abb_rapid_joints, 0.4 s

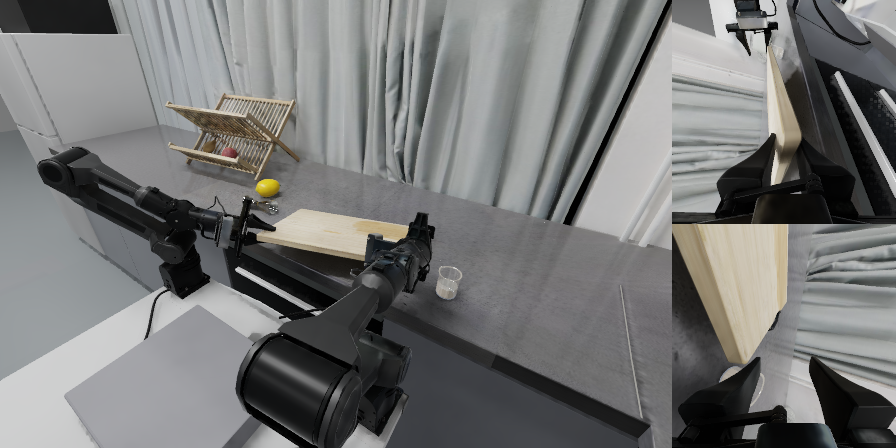R joints 5 36 -16 -6 5 -86, 246 -267 109, 92 7 -37, 37 9 93, 62. L joints -55 41 0 -4 -20 78, 145 102 62, 58 -77 -28, -36 7 -93, 23. Camera -317 -421 499, 71 48 -51, 56 -83 0
T_ROB_R: MoveAbsJ [5.2,35.7,-15.6,-5.7,5.5,-86.2], vmax, fine, tool0;
T_ROB_R: g_MoveTo 62.4;
T_ROB_L: MoveAbsJ [-54.8,41.3,0.1,-3.5,-20.1,78.4], vmax, fine, tool0;
T_ROB_L: g_MoveTo 22.6;

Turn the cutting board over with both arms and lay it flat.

T_ROB_R: g_MoveTo 61.8;
T_ROB_L: MoveAbsJ [-52.0,37.2,-1.6,-1.1,-19.9,70.9], vmax, fine, tool0;
T_ROB_L: g_MoveTo 0.0;
